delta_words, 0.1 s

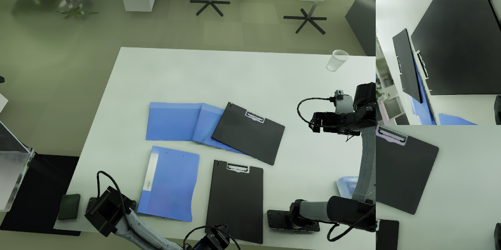R 490 649 404, 3 89 46, 100 2 -9, 97. L 107 828 72, 59 56 59, -42 83 -37, 97. Camera 968, 0 85 53, 100 0 0

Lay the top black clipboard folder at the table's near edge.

done
